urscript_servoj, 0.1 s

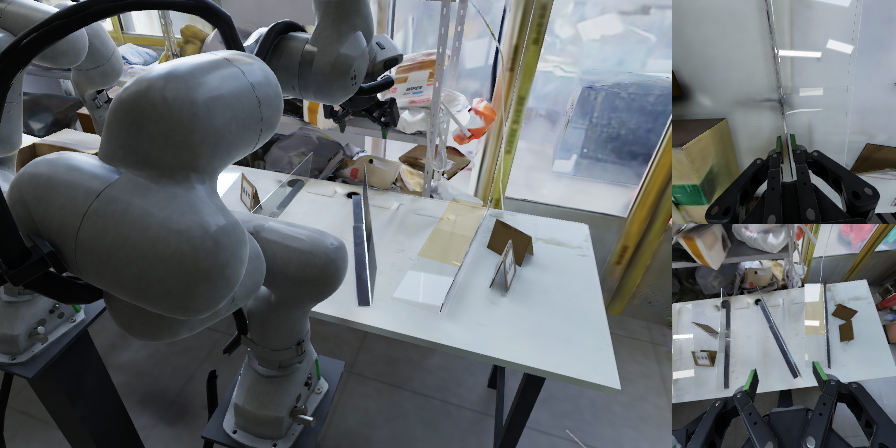R joints -3 -64 -8 -159 -4 127 -5, 352 -366 404, 52 -1 -86, -2 -100 0, 88. L joints -28 20 27 -134 -17 151 8, 519 308 43, 0 1 -100, 9 -100 -1, 17. Camera -494 -577 775, 78 25 -57, 31 -95 0
servoj([-0.0586, -1.1149, -0.1330, -2.7836, -0.0613, 2.2129, -0.0850]) # right
rq_move(0) # right
servoj([-0.4941, 0.3508, 0.4729, -2.3302, -0.3011, 2.6292, 0.1399]) # left
rq_move(207) # left

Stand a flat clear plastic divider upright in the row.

servoj([-0.0516, -1.0819, -0.1380, -2.7970, -0.0613, 2.2516, -0.0983]) # right
rq_move(109) # right
servoj([-0.4850, 0.3505, 0.4651, -2.3231, -0.3141, 2.6180, 0.1517]) # left
rq_move(255) # left
